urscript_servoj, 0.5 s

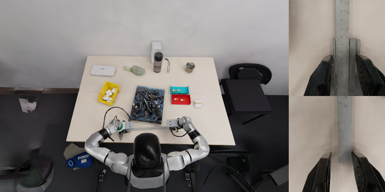R joints -33 -71 29 -5 9 17 71, 239 -197 13, 1 40 -92, 100 -2 1, 26. L joints -71 75 -75 -16 -33 32 -48, 241 133 13, -1 -36 -93, -100 1 0, 29. Camera -29 12 1076, 45 -2 -89, -6 -100 -1
servoj([-0.5736, -1.2425, 0.5031, -0.0860, 0.1594, 0.2964, 1.2353]) # right
rq_move(175) # right
servoj([-1.2402, 1.3073, -1.3097, -0.2758, -0.5686, 0.5563, -0.8374]) # left
rq_move(164) # left

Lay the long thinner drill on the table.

servoj([-0.5251, -1.3714, 0.2959, -0.2492, 0.4052, 0.4355, 1.2403]) # right
rq_move(149) # right
servoj([-1.2420, 1.3020, -1.3077, -0.2765, -0.5704, 0.5537, -0.8378]) # left
rq_move(255) # left
